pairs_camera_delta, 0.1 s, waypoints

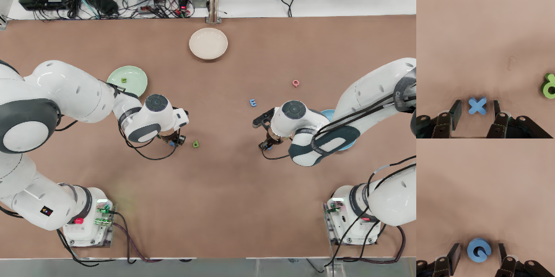R 271 31 1093, 1 34 94, 83 -52 18, 51. L -159 18 1101, 1 34 94, 95 29 -12, 43. Camera 1057, -1 -34 -94

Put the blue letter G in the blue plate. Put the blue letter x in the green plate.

R: position x=+0 y=-1 z=-2 rotation rx=+0.0 ry=+0.4 rz=+0.7 grip=-1 | L: position x=+0 y=+0 z=+1 rotation rx=-0.1 ry=-0.2 rz=+0.1 grip=-1
